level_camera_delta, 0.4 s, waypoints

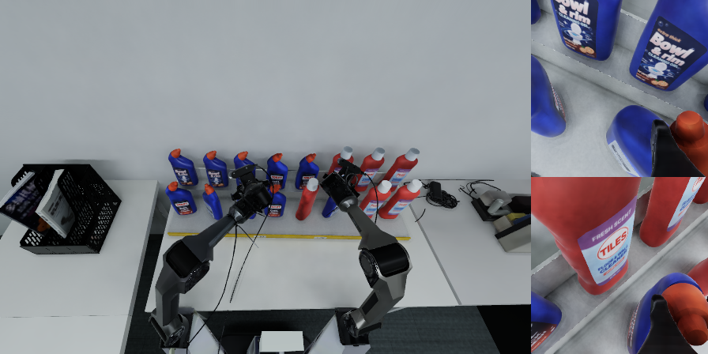R 336 718 523, 48 73 49, 73 -3 -68, 31. L -49 710 504, -24 71 66, 90 -9 43, 32. Camera 947, 3 79 62, 100 -3 0

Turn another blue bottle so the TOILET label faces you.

R501490500504501501469 L499495501501500500468
